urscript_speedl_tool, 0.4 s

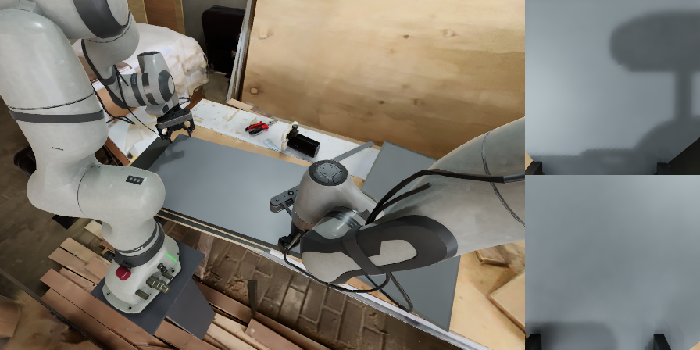R 105 679 313, -4 100 7, 87 0 49, 76. L -340 681 771, 5 100 -8, -87 0 -49, 76. Camera 744, 0 76 65, 100 0 0

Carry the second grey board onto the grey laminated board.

speedl(in_tool([0.023, -0.007, -0.005, 0.01, 0.03, -0.02]), a=5) # right
rq_move(36) # right
speedl(in_tool([0.024, -0.005, 0.006, -0.01, 0.02, 0.00]), a=5) # left
rq_move(34) # left
